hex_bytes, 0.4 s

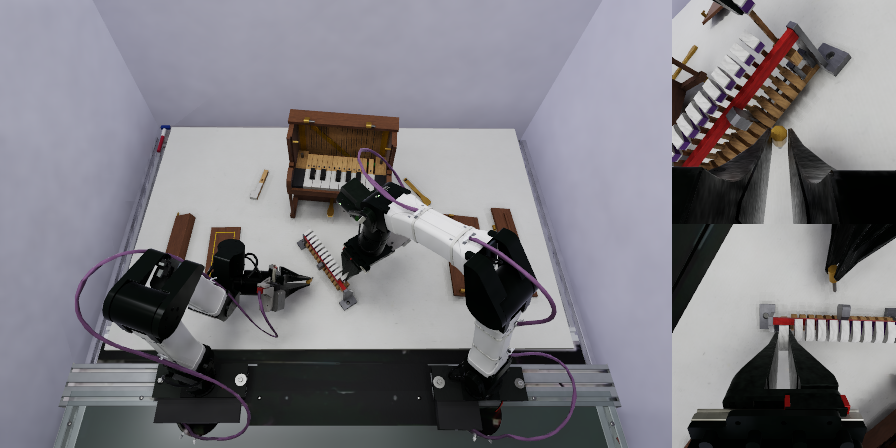R 43 857 379, -14 99 -9, -59 -2 81, 9. L -60 906 378, 99 16 1, -8 59 -81, 11. Camera 971, 1 86 51, 100 -1 0

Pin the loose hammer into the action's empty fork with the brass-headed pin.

8037FE7FE7FD7F8800FFF800800800800800800FFF
